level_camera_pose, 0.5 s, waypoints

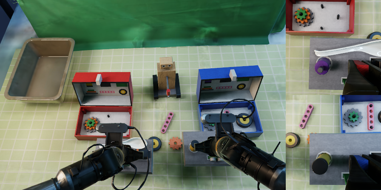R 159 729 229, 0 93 36, 100 0 -1, 18. L -128 741 216, 1 93 36, 100 1 -5, 18. Camera 851, -7 87 49, 100 8 0
R540682307500593536600500499018 L468685304501593536600501495018

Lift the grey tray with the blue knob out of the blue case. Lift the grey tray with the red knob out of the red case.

R534689297500593538600500502000 L474694295502593537600501494000
